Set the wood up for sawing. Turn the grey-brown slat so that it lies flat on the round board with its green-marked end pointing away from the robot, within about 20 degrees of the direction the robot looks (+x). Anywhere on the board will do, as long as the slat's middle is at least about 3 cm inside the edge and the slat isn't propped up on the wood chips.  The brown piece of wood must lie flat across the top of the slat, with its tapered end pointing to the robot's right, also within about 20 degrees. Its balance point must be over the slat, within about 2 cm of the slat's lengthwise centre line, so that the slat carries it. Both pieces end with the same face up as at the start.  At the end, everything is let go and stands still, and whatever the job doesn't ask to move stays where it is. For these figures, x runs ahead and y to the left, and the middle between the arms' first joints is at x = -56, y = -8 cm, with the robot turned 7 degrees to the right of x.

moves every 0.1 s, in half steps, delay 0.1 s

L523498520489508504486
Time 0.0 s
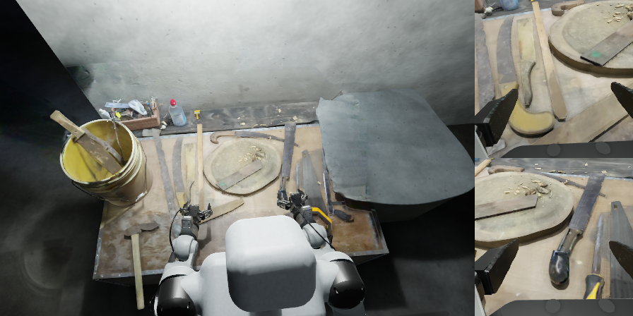C562 R558822376483555582598498522101e595771226 L452827365507560580600499492101e433770216

L545494539479516507486
L542478547487514506489
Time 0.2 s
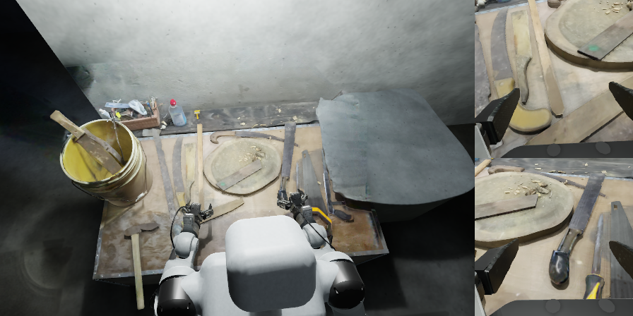C562 R558822376483555582598498522101e595771226 L455828366508566575599500489094e432771219

L544482547487514506500
L552494544479516507500e296432688
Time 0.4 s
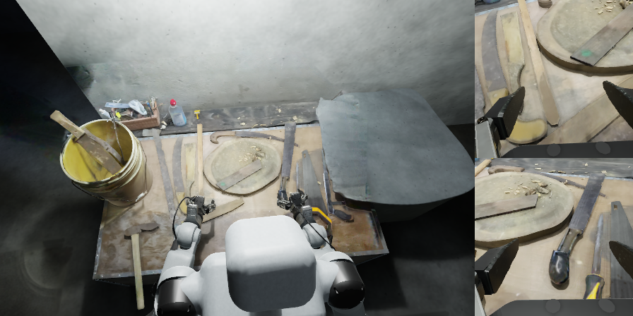C562 R558822376483555582598498522101e595771226 L461826372512570570599499484087e422771233

L540494542482518513500e329422689
L542498543480520515500e384416695
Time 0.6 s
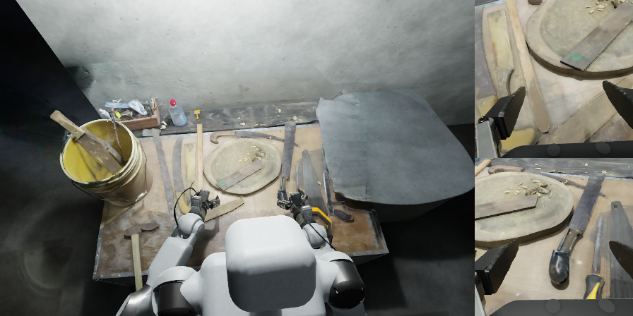C562 R558822376483555582598498522101e595771226 L465826375513574566598500480087e410767245

L548498547478522513500
L537494548484518512500
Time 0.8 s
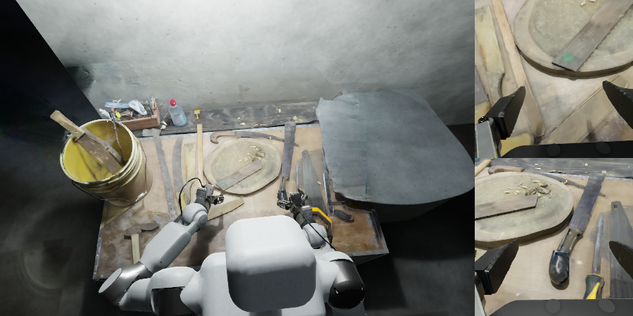C562 R558822376483555582598498522101e595771226 L470826378515580558596501474087e400759264

L535496550484516512500
L543504549480518511500
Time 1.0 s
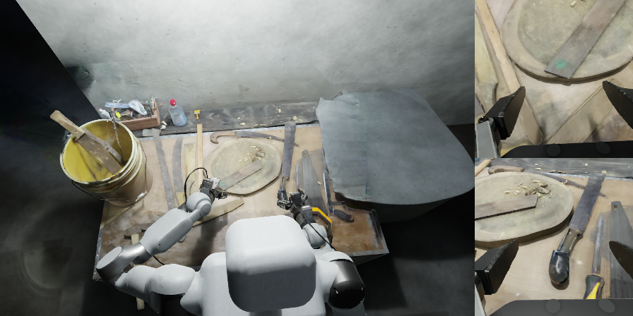C562 R558822376483555582598498522101e595771226 L475826382516585551595502468087e397752281

L533496551486514510500
L531500549484516510500e529404632
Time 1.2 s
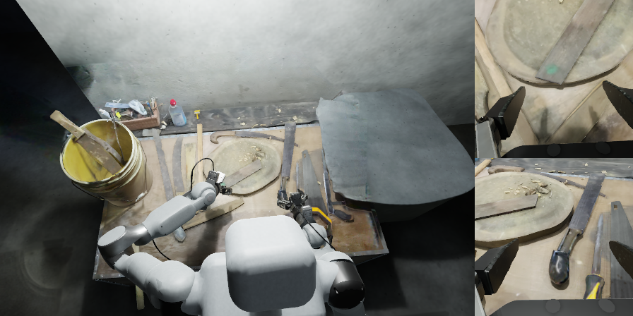C562 R558822376483555582598498522101e595771226 L481826388516589543592502461087e398741299

L542510547480520511500e550384643
L527500552488516512500
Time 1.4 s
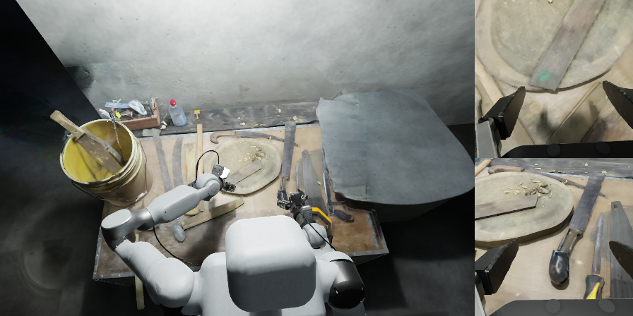C562 R558822376483555582598498522101e595771226 L487828391517593533589500454087e402732312

L523506550488518512500
L534518545482522512500e597390607
